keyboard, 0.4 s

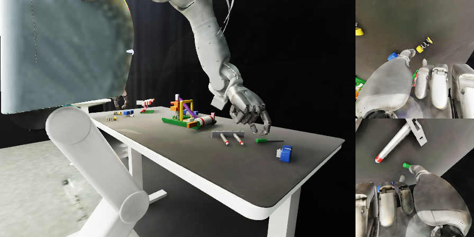R 266 161 594, 30 95 3, -12 0 99, 24, tips -36 -79 201, -32 -107 200, -18 -75 101, 2 -78 93, 20 -85 82. L -359 150 1140, -17 98 5, 28 0 96, 34, tips -48 79 196, -47 123 198, -21 77 100, 0 79 94, 18 86 83. Camera 200, 0 19 98, 100 0 0

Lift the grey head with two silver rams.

R> a7 r44 w5 k2 q7 l1 z4 thumb 0 1 0 index 0 -1 0 L> x1
